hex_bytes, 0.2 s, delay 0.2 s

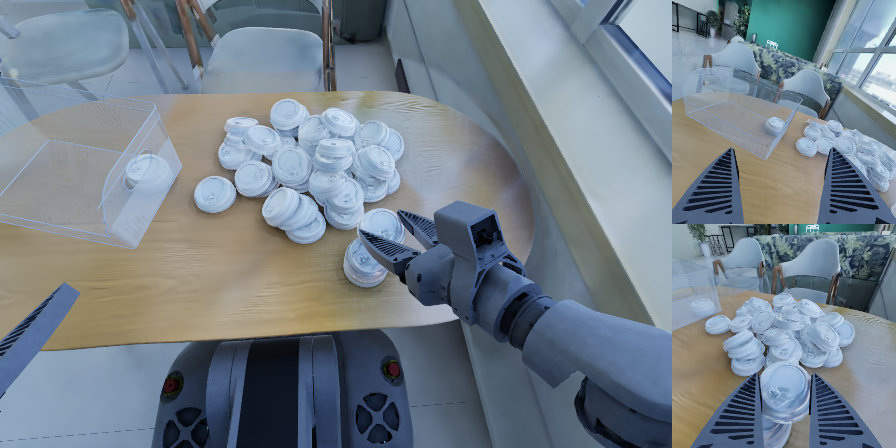R 91 444 239, -41 58 71, 87 2 49, 66. L -342 359 84, -4 35 93, 94 -32 16, 119. Camera 545, 2 88 48, 100 -3 0

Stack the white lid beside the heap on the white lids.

76D7AB8397CD80D8118B1800800800800800800026
